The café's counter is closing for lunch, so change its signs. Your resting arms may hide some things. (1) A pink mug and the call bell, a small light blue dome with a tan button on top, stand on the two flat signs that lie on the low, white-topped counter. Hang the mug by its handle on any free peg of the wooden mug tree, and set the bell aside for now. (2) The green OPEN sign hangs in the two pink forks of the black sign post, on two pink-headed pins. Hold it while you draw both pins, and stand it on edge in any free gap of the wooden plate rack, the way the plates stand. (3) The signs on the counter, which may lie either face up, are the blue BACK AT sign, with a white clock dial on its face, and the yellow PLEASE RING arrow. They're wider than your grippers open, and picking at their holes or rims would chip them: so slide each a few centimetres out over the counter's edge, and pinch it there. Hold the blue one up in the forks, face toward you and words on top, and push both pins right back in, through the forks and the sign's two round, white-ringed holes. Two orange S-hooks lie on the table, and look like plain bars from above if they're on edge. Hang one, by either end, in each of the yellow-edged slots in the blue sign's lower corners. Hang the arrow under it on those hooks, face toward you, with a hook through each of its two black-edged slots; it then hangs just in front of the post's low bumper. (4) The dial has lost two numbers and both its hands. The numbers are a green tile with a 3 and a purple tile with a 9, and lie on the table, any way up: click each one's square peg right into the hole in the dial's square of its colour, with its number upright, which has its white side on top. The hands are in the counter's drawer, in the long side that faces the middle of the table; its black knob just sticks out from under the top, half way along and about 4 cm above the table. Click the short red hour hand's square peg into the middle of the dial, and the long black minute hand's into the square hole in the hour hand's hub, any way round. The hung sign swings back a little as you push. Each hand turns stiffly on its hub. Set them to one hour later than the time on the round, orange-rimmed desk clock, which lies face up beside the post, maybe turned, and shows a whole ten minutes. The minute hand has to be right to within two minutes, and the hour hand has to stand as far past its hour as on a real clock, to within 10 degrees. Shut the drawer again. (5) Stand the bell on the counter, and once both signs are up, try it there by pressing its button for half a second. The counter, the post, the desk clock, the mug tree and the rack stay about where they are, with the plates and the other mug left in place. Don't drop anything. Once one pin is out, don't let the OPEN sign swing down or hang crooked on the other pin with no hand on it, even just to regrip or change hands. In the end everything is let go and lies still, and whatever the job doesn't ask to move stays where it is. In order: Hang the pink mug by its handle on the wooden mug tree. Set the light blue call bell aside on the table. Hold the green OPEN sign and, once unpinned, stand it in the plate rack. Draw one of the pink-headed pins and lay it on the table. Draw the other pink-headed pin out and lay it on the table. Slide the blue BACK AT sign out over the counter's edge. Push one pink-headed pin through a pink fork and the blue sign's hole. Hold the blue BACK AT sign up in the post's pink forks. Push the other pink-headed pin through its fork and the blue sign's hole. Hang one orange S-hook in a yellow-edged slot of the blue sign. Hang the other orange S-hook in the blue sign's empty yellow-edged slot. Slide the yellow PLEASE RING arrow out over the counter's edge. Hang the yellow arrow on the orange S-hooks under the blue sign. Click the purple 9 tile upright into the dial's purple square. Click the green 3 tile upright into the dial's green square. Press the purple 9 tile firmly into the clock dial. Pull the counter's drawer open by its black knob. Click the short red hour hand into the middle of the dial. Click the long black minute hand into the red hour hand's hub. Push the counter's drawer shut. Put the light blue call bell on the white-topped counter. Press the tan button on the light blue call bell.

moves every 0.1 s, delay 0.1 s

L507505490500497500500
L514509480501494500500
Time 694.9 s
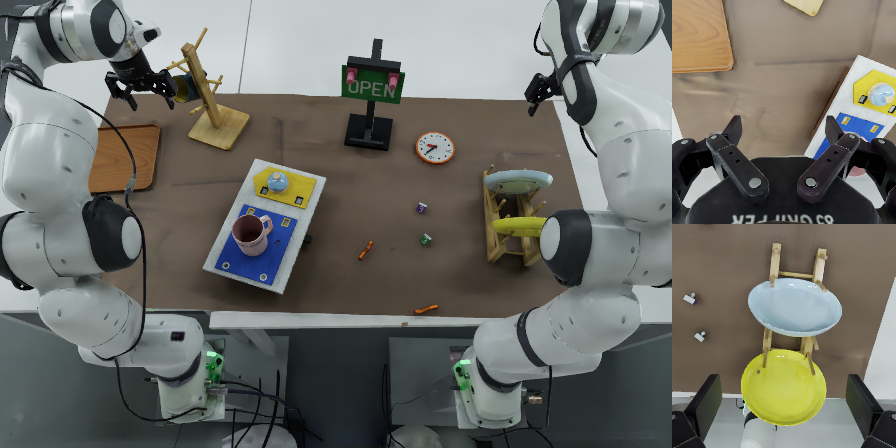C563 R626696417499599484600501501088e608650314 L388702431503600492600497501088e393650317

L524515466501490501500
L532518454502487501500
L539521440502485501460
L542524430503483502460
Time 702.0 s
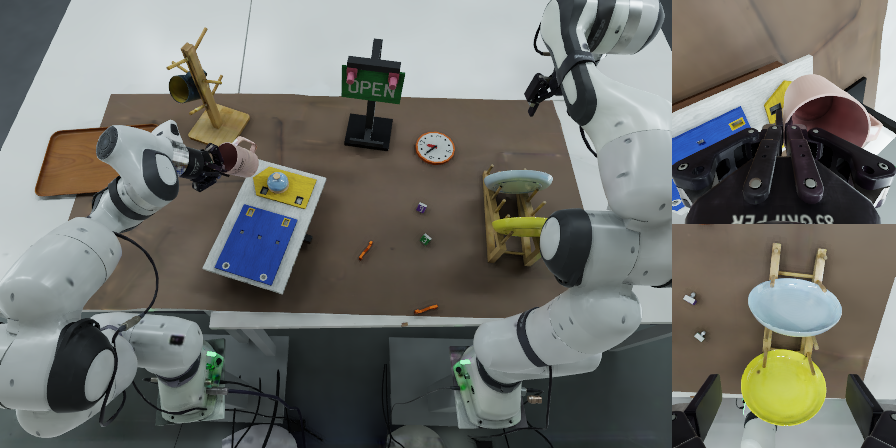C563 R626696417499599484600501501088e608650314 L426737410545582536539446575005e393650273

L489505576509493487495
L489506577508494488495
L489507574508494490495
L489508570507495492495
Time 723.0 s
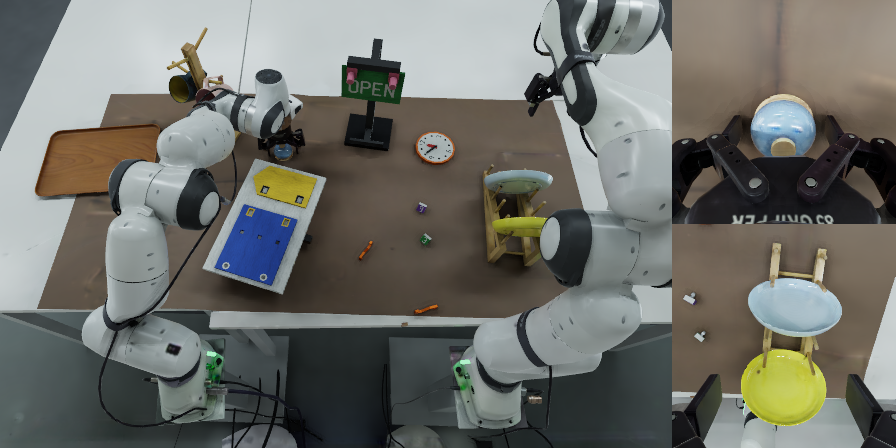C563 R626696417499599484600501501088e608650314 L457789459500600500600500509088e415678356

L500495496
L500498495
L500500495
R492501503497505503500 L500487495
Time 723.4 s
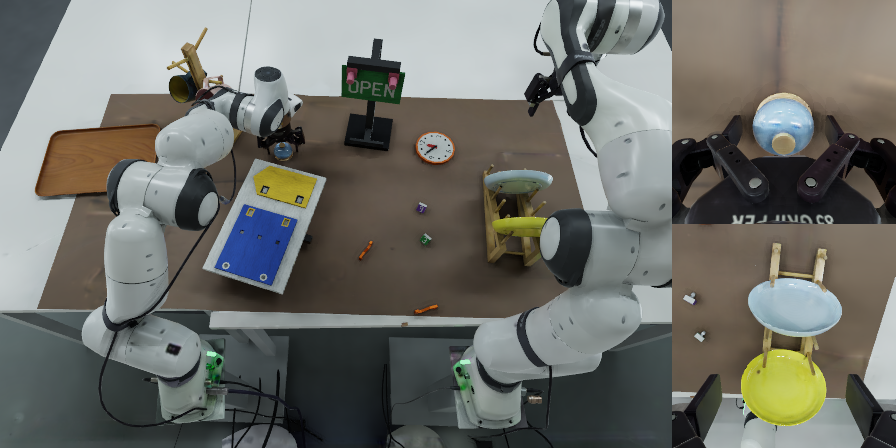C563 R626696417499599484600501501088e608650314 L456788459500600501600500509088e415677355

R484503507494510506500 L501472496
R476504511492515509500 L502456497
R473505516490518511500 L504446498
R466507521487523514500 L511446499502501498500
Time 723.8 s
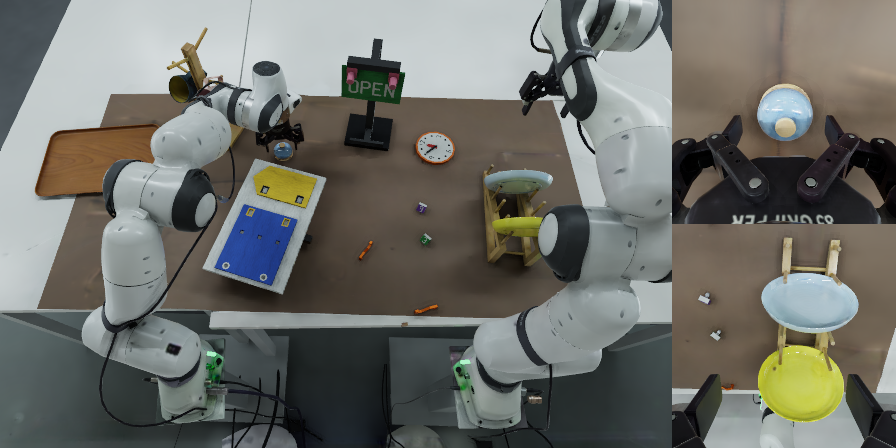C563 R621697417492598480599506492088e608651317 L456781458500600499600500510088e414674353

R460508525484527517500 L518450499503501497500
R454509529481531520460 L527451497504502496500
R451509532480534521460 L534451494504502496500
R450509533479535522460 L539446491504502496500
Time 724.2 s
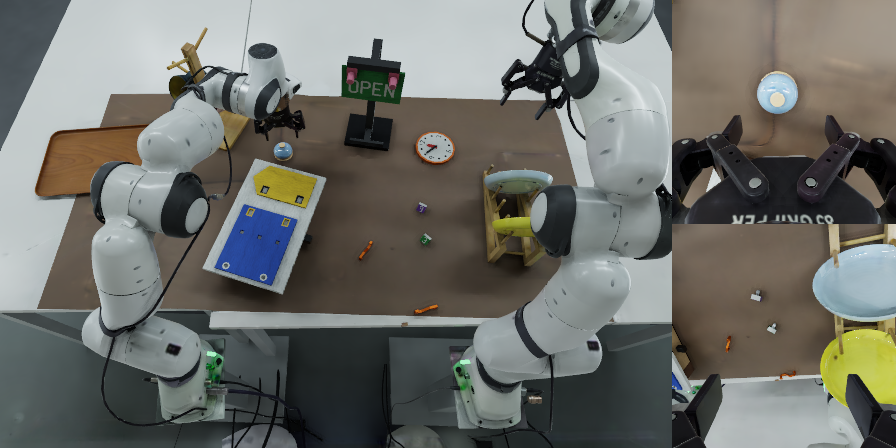C563 R607699423467590472590521463080e610657329 L460764457502600503600498508088e413668347

R449509532478536522460 L541442490505502495500
R448507529478536522474 L542439488506502495460
R446507528478536522482 L542439488506501495460
R444508528478537523495 L543440486506500495460
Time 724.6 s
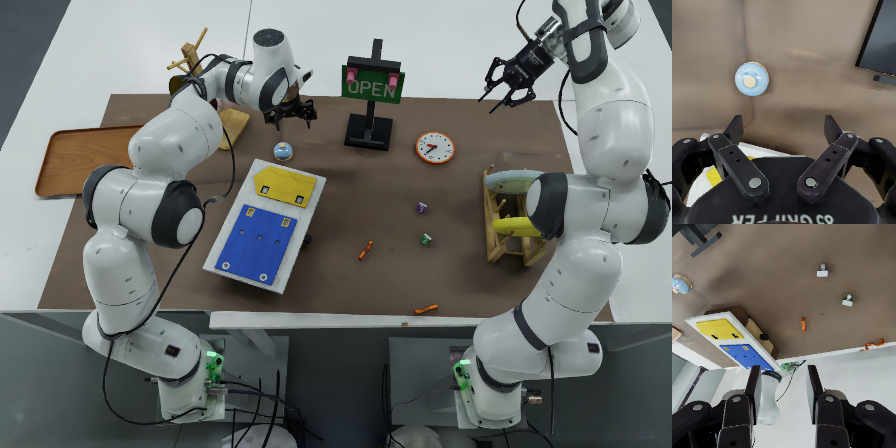C563 R591702433437573472564528429033e613662338 L471747453507599508600492503078e413663341

R443509526478538523500 L543442486505500495466
R442510523478538524500 L545443485505500494482
R440509519477538523500 L546444486506500494491
R443506512479535521500 L547445486506500494500
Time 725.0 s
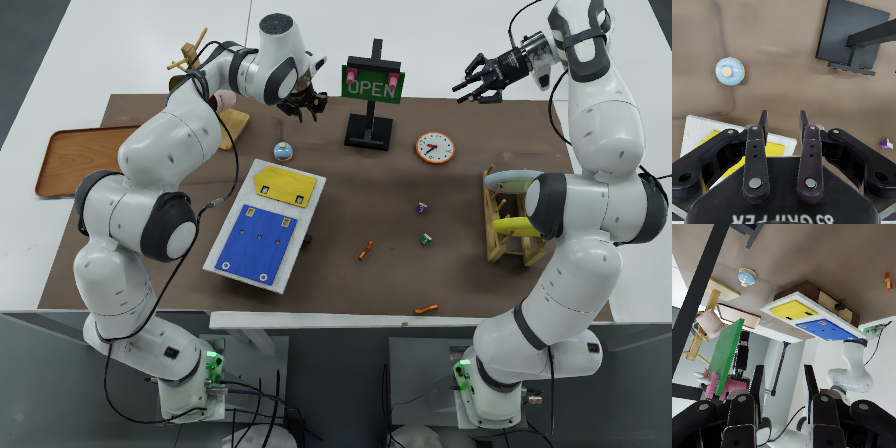C563 R575706446414550488526522406030e612662337 L483729447513598514599487499036e413659334

R447504508480533519500 L548446486506500494500
R456502503484527516500 L551447486506500493500
R463502500486523513500 L553447488507500493500
R465504498490515509500 L556450491507500492500
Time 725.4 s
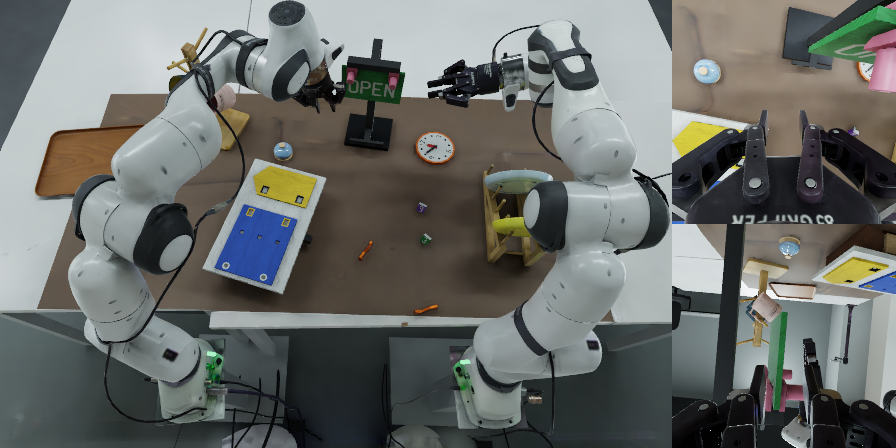C563 R559708453405531508493507400030e608658332 L496713441519596520598481494036e414657329

R463506498494510505500 L558451494508501492500
R473503498497506502500 L561457501509501492500
R483500498498504501500 L563461509510501491500
R493497497498503501500 L562471521510501492500
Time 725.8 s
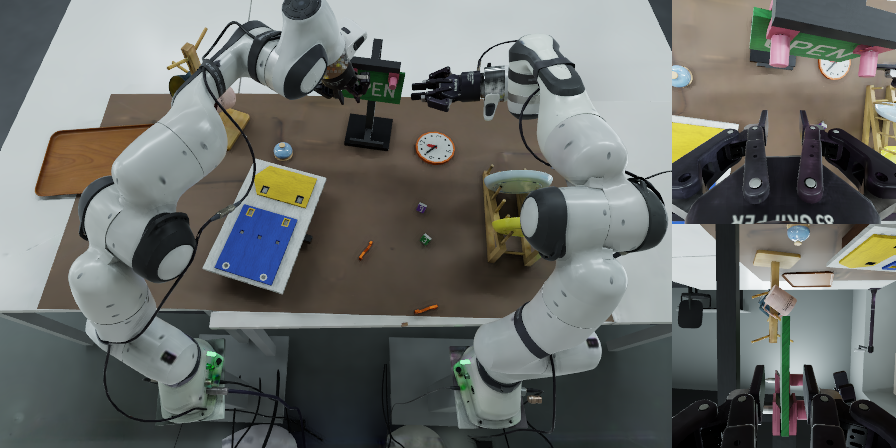C563 R549711453405527515485501401030e606656329 L514696435529592526595473488036e418657328

R499495497498503501500 L560481530510501492500
R500495497499503501500 L553492537509500493500
R500495497499503501500 L547498541508499494500
R500496496 L533500534506498496500
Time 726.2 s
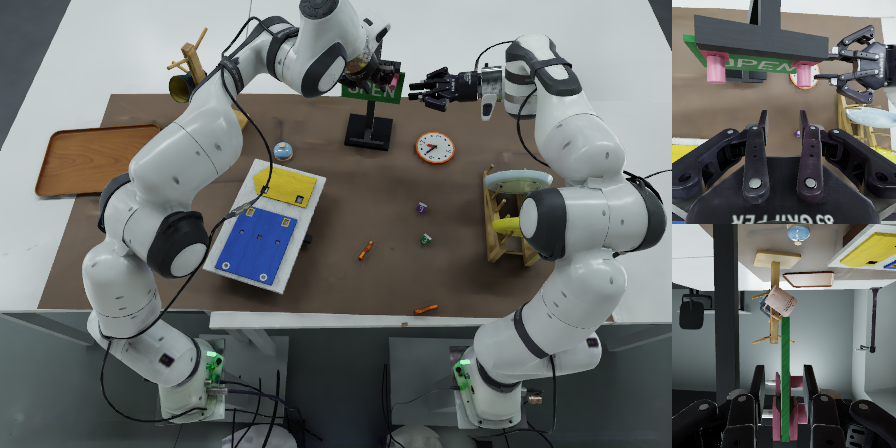C563 R549711454405527516484500401030e605656329 L528692438537588531593468482036e423661332

R499497496 L522499527505497497500
R499498497 L513497520504497498500
L508495515503497499500
L506495512503497499500
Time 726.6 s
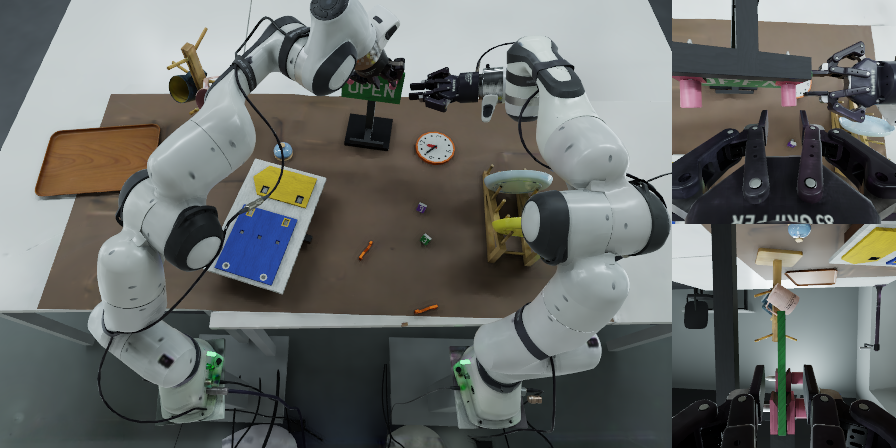C563 R549710452405527517482500402030e605655327 L532693442539586532592466481036e426665336

L506496512503497500500
L506499510502497499500
L506500507
L504500505
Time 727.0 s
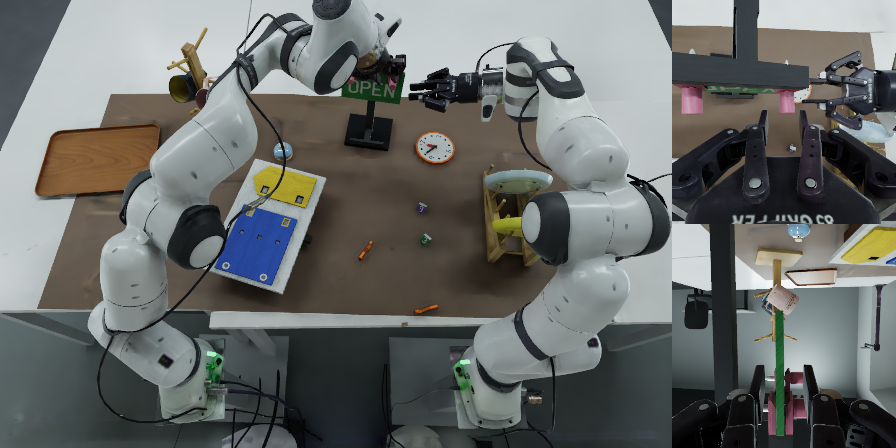C563 R549710452405527517482500402030e605655326 L533692444538586535592466482036e427666337

L502499503
L500498501
L499498499
L499499498
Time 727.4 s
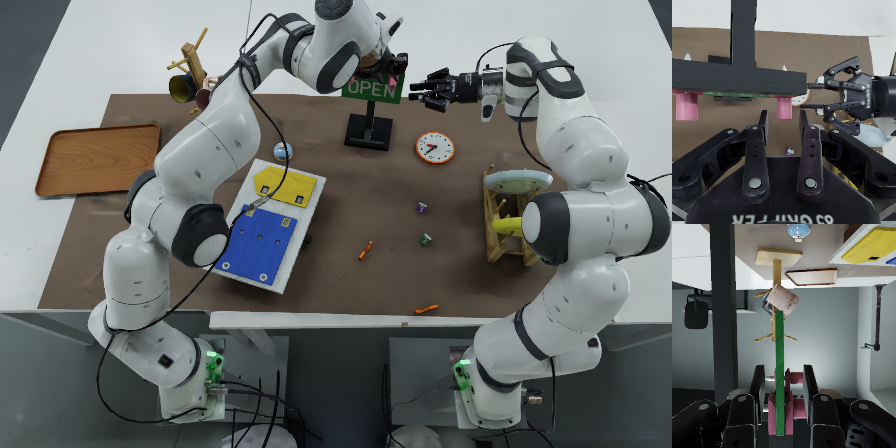C563 R549710452405527517482500402030e605655327 L534692446539585536592465483036e428668338

L499500498
L498500498
L498500498
L498500498
L498500498
L498500498
L498500498
L498500498
L498500498
L498501498
L498502498
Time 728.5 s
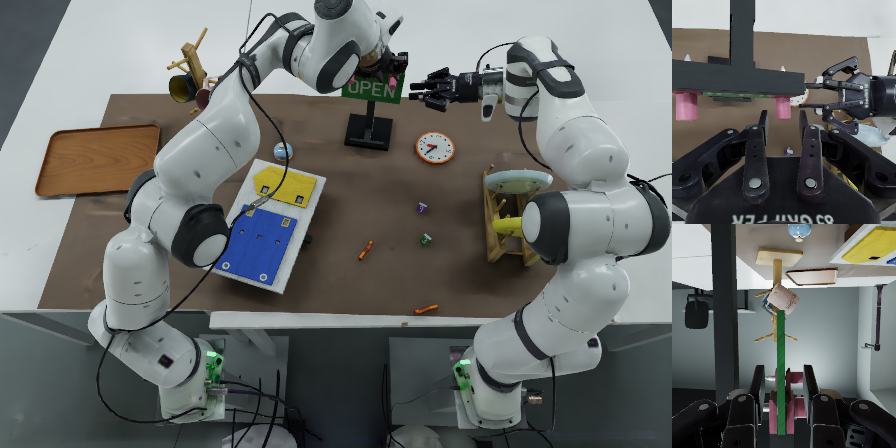C563 R549710453405527517482500402030e605655327 L534691445539585536592465482036e428668338

L498502499
L499502499
L499501500
hold
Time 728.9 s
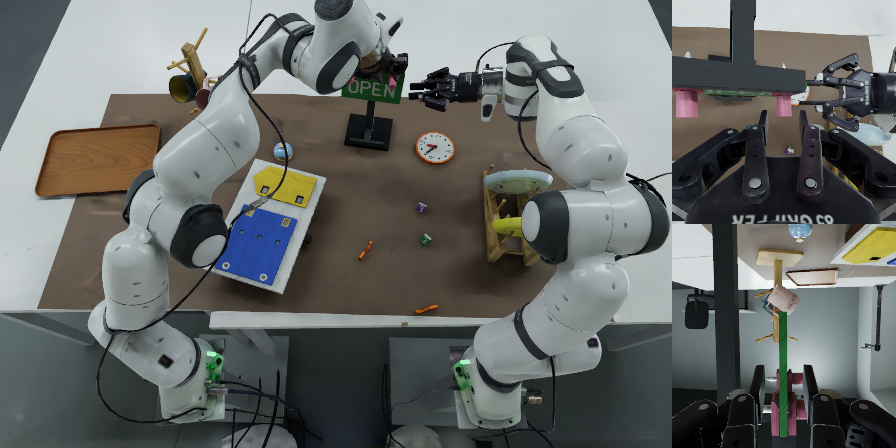C563 R549710453405527517482500402030e605655327 L534692445538585536592466482036e428667337

hold
hold
R491501500 L501504504
R483503502 L503509506
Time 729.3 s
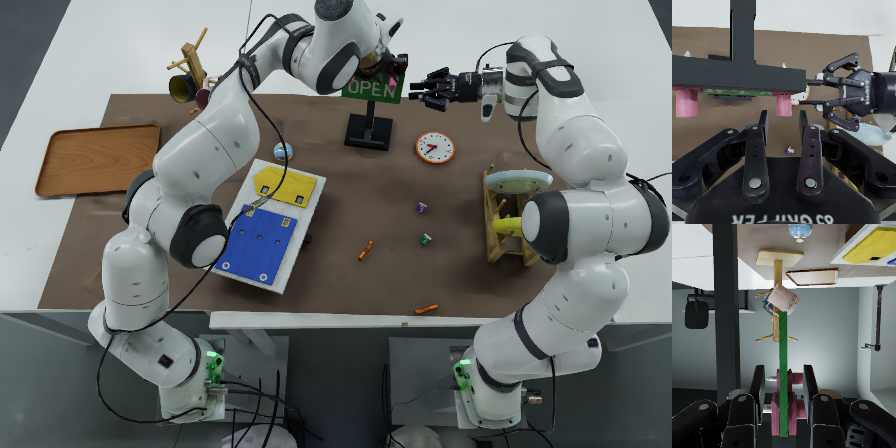C563 R549710453405527517482500402030e605655327 L534692445538585536592466482036e428667337

R484503502 L504509506
R483505504 L506512507
R484506506 L508513509
R486505506 L508512509
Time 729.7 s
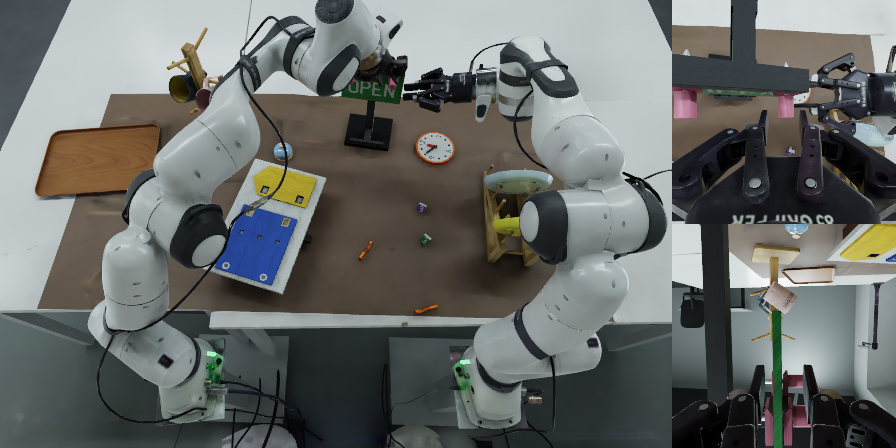C563 R545710453405526516483499401030e605656328 L534694445538585535592466483036e428667337

R487505506 L509512510
R490504505 L509511510
R491504505 L509510510
R492503504 L509509509
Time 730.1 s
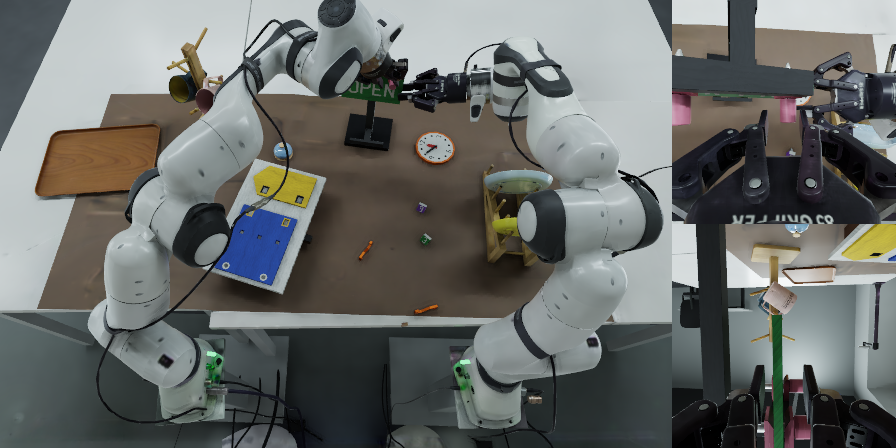C563 R541711453405526516483499401030e604656329 L535697446538586535592466483036e428668338

R491504504 L509506508
R490504504 L508503507
R492504504 L507502506
R494503504 L507500506
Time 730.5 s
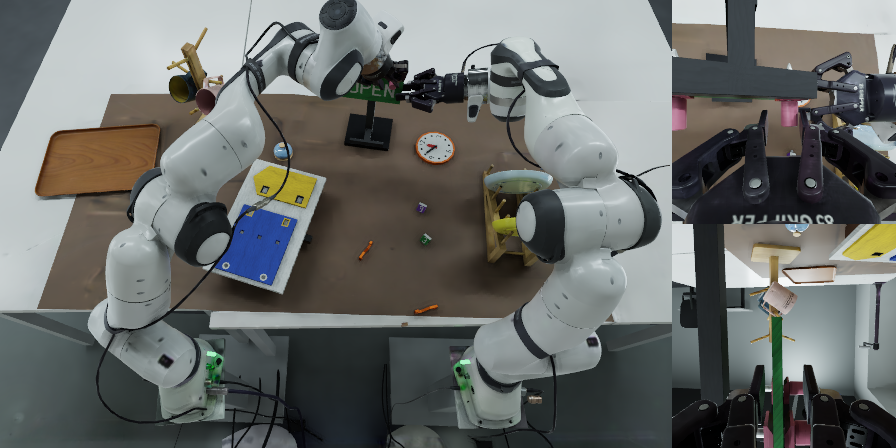C563 R540711454405526516483499401030e604656329 L536699447538586535592466483036e429669339

R496503504 L507500506
R496502504 L507500505
R496502504501502499470 L506499505
R496502504501502499470 L504499504
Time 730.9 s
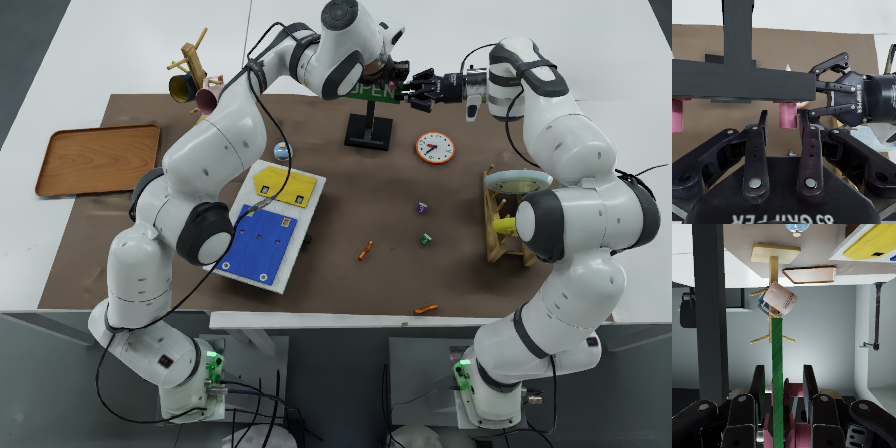C563 R540712454405526516483499401030e604656329 L537699448538585535592466483036e430670339

R497502502501501500470 L502498503
R498502501501500500486 L500498501
R500502500500500500493 L499499499
R500502500500500500493 L498499498
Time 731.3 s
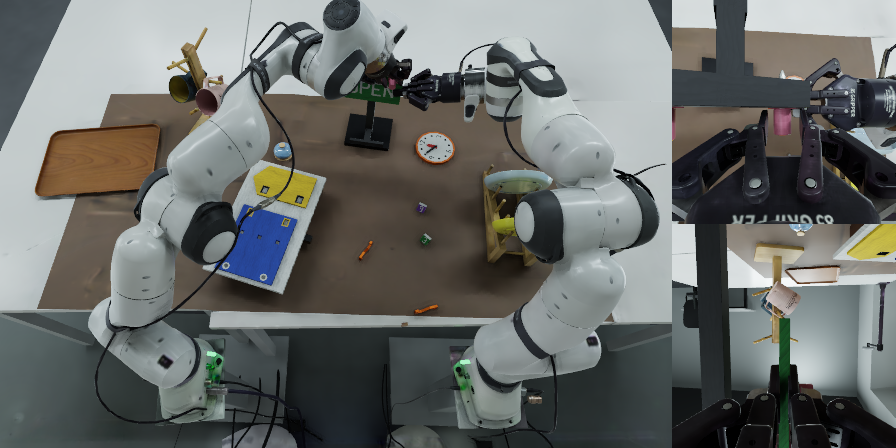C563 R539712455405526517482500402008e603656329 L538699449539585536592465482036e431671341

R500502500500500500493 L497500498
R500502500 L497501498
R500502499 L498501498
R500502499 L498500498
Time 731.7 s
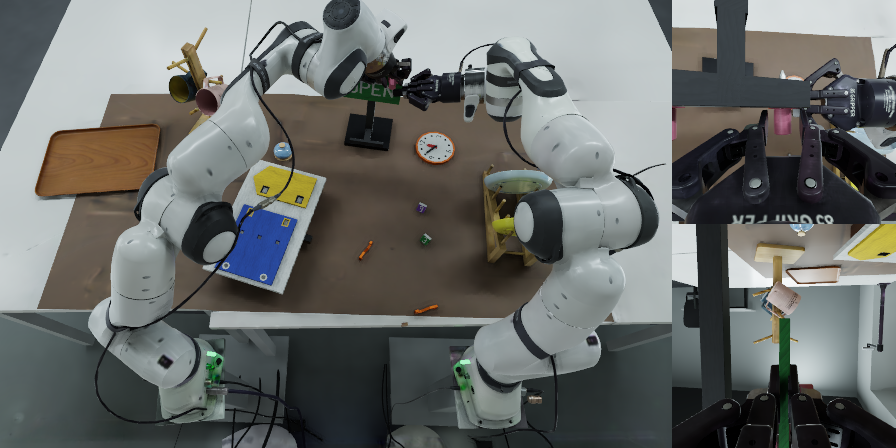C563 R539712455405526517482500402008e603656329 L538699449539585536592465483036e431671341

R500502499 L499500498
R500501499 L499500498
R500500499
hold
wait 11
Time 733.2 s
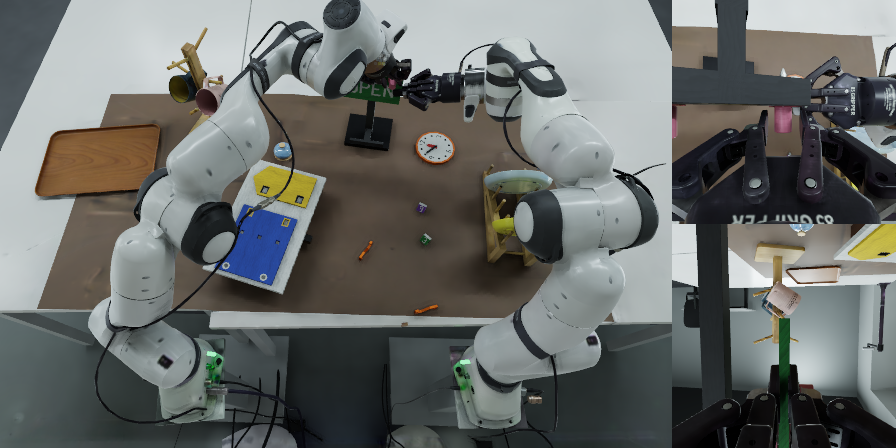C563 R539712455405526517482500402008e603657329 L538699448538585536592466483036e431671340

hold
hold
hold
hold
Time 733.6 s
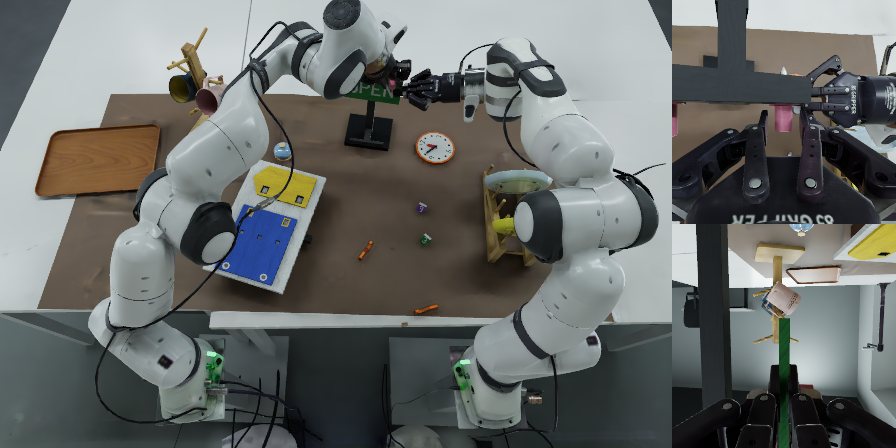C563 R539712455405526517482500402008e603657329 L537699448538585536592466482036e431671340

L500500502500499500464
L500500502500499500464
L500500502500499500467
L500500501500500500481
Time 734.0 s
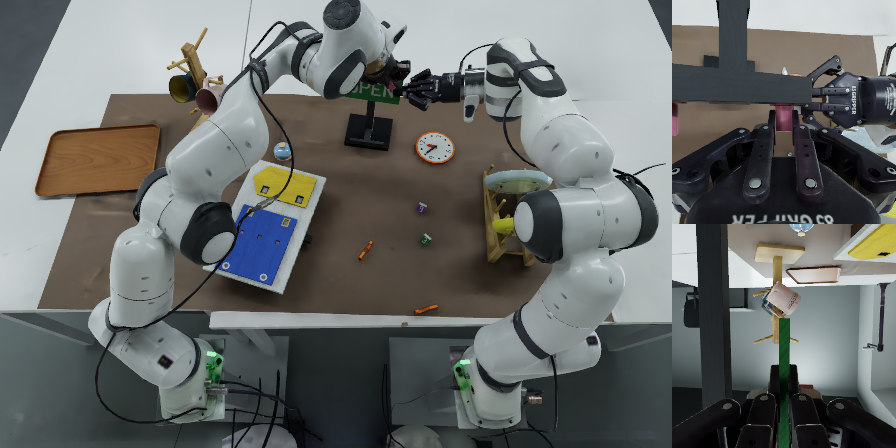C563 R539712455405526517482500402008e603657329 L537699448538585536592466483019e430671340

L500500501500500500482
L500500501500500500482
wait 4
L499500494
L498500487
L497500481
L496500474
L495500469
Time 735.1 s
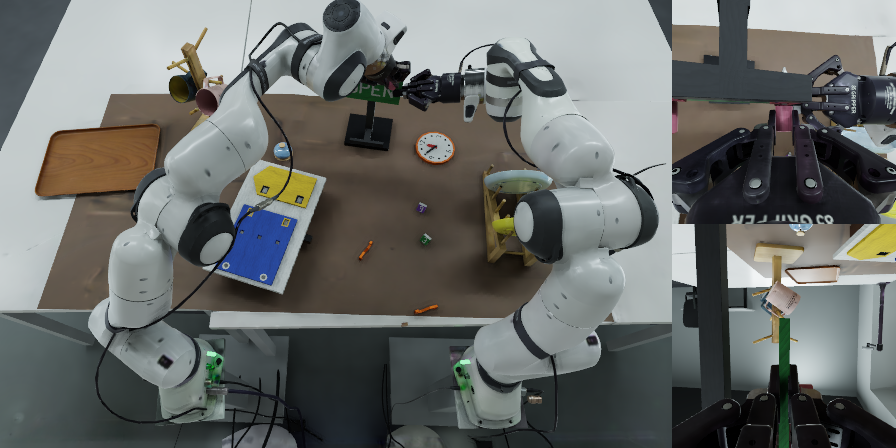C563 R539712455405526517482500402008e603657329 L537699447538585536592466483019e429669338

L494500466
L493500458
L493500452
L493512455499501501490
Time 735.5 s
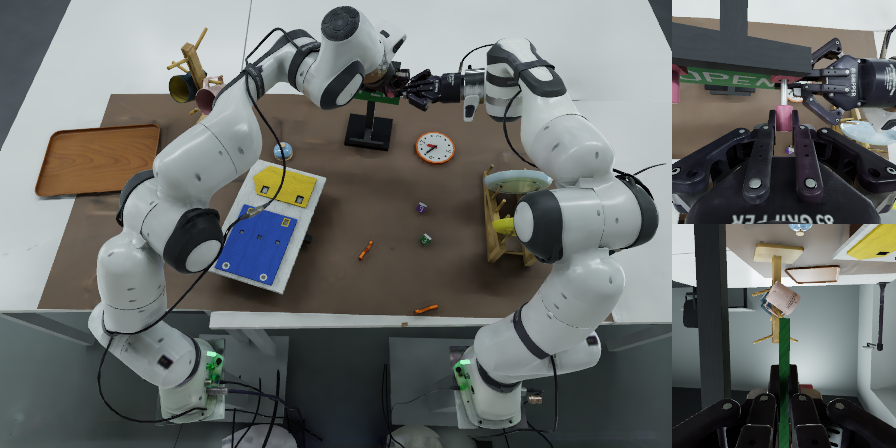C563 R539712455405526517482499402008e603657329 L536699439537585536593466483019e426663332

L494523459499501503490
L495536467498501505490
L497545473498501506490
L499548478498501506490
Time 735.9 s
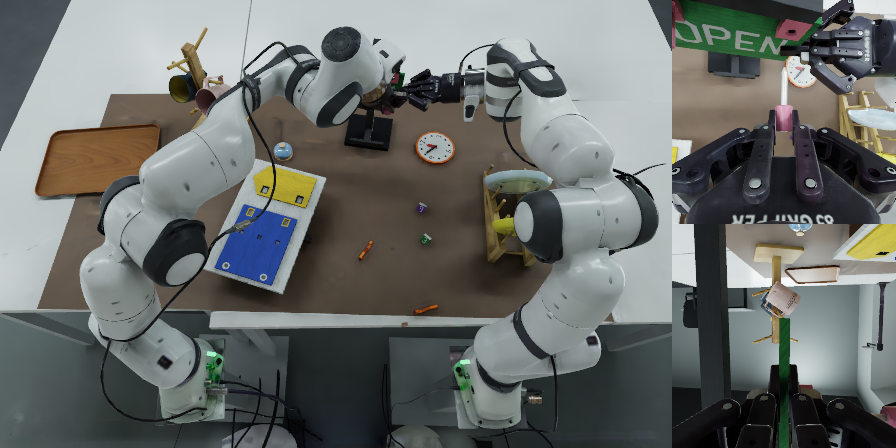C563 R539712455405526517482499402008e603657329 L533707429533588534594471484019e422659327

L501534484499501504490
L501532484499501504490
L501533484500501505490
L502539482499501506490
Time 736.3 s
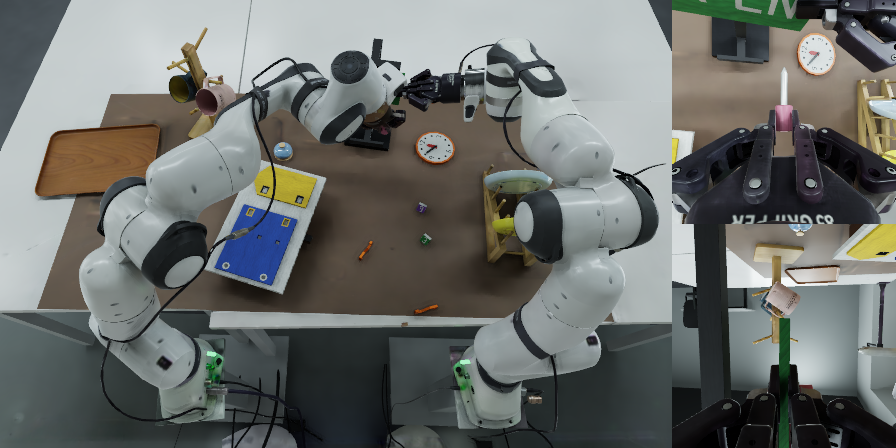C563 R539712455405526517482499402008e603657329 L532718426528590532596476484019e423658326

L503533483499501505490
L504536484499501505490
L505538486499502505490
L505544486499502506490
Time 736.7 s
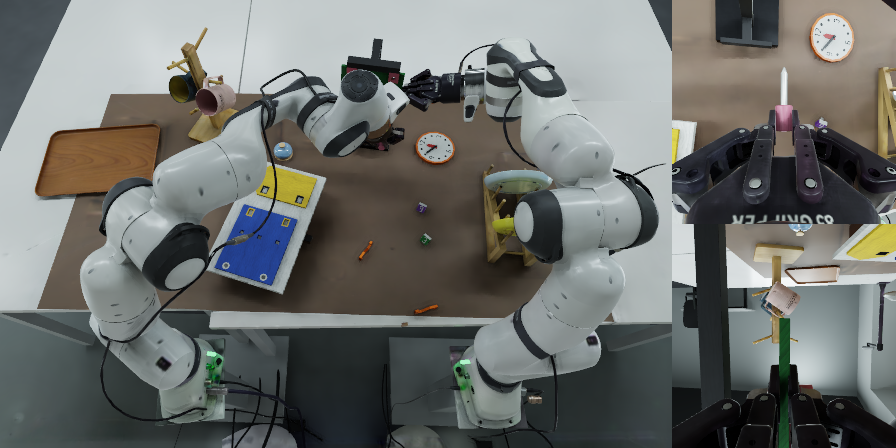C563 R539712455405526517482499402008e603657329 L531728421521593530597483484019e424659326

L506537489499501504490
L507539490500501504490
L506540490500501504490
L506544489499501504490
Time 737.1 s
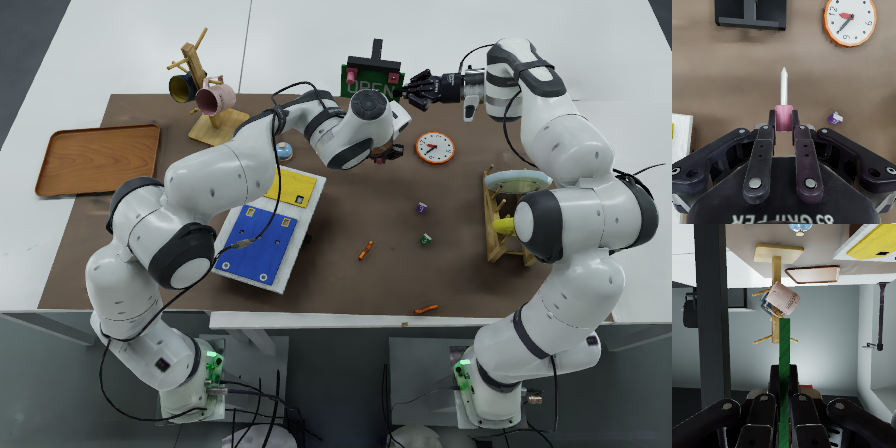C563 R539712455405526517482499402008e603657329 L531740417515594529598489484019e426660327

L506537490499501503490
L506539491499502503490
L506541491500502503490
L506545491500501503490
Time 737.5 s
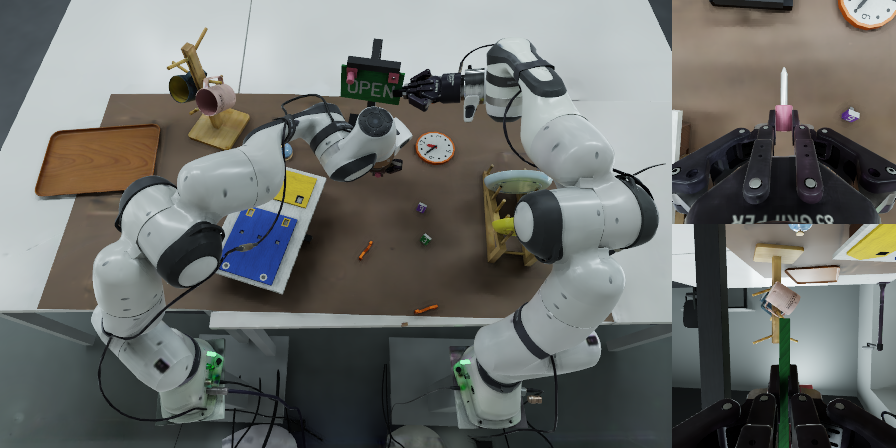C563 R539712455405526517482499402008e603657329 L530753414510596527598494483019e429662329

L507538492
L507539492500501502490
L507541492500501503490
L506538492
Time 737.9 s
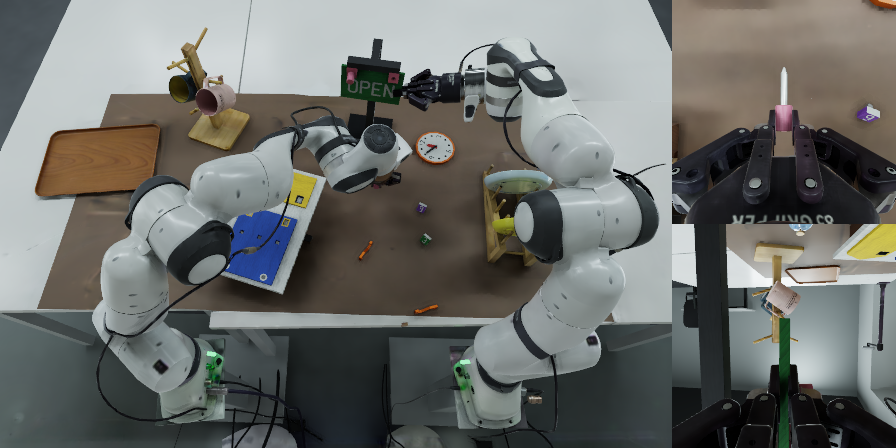C563 R539712455405526517482500402008e603656329 L530765412506596527599498483019e432665331

L507538493499501501490
L507534495
L507529497500501500490
L507524498
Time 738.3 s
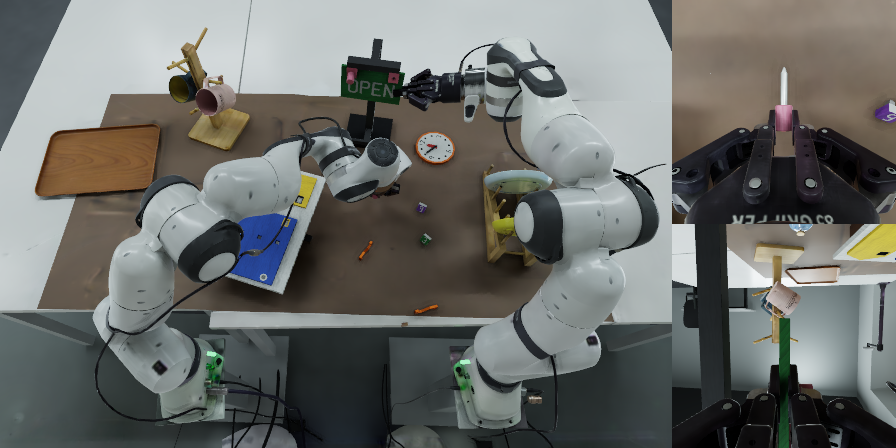C563 R539712455405526517482500402008e603656329 L530775411504597526599500483019e434668332

L507520498
L507516498
L507514498
L507512498
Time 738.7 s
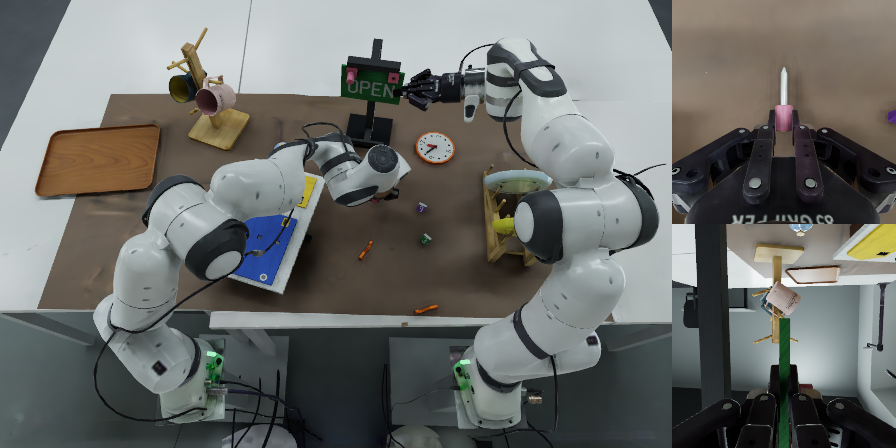C563 R539712455405526517482500402008e603656329 L530781410504597526598501483019e436670334

L507510498
L507510498
L506511498
L506510498
